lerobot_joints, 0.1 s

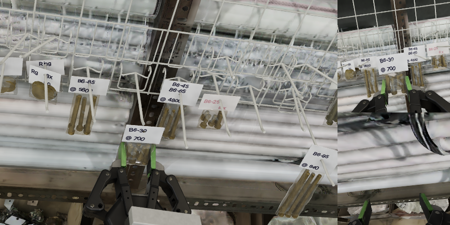R joints -6 -70 -43 -172 -13 157 -32, 352 -542 679, 82 2 -57, 1 -100 -2, 88. L joints -13 -80 -57 -159 60 149 -110, 253 3 835, 97 -2 24, -2 -100 -1, 34. Camera -273 186 1454, 68 -26 -69, -12 -96 25
{"right_j1.pos": -6.1, "right_j2.pos": -69.9, "right_j3.pos": -43.3, "right_j4.pos": -172.4, "right_j5.pos": -13.4, "right_j6.pos": 156.9, "right_j7.pos": -31.5, "right_grip.pos": 100, "left_j1.pos": -12.9, "left_j2.pos": -79.9, "left_j3.pos": -56.6, "left_j4.pos": -159.4, "left_j5.pos": 59.6, "left_j6.pos": 148.9, "left_j7.pos": -109.6, "left_grip.pos": 39}

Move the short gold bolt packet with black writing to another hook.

{"right_j1.pos": -6.1, "right_j2.pos": -69.9, "right_j3.pos": -43.3, "right_j4.pos": -172.4, "right_j5.pos": -13.4, "right_j6.pos": 156.9, "right_j7.pos": -31.5, "right_grip.pos": 100, "left_j1.pos": -10.9, "left_j2.pos": -80.0, "left_j3.pos": -56.9, "left_j4.pos": -159.2, "left_j5.pos": 60.8, "left_j6.pos": 150.5, "left_j7.pos": -111.2, "left_grip.pos": 0}
